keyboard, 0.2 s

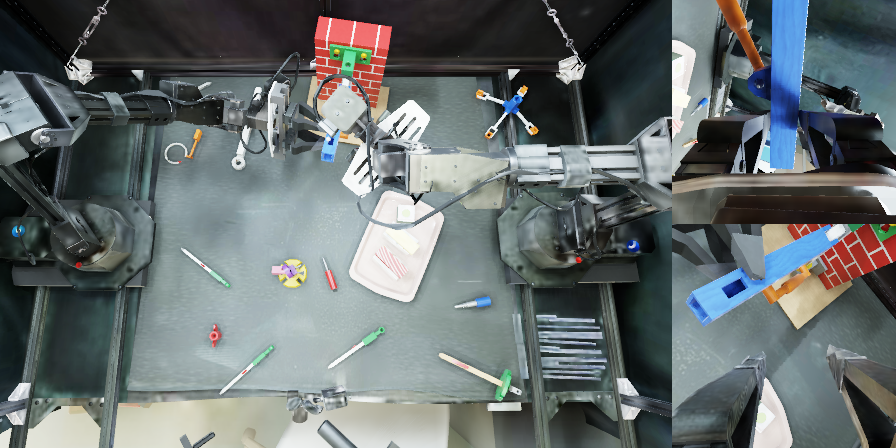R 62 619 291, -20 80 56, 65 -33 69, 38. L -4 670 323, 98 2 -18, 8 -93 35, 22. Camera 877, 1 97 23, 100 -1 0

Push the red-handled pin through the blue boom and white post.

R> d2 f8 s28 i1 e3 j1 x4 L> x22
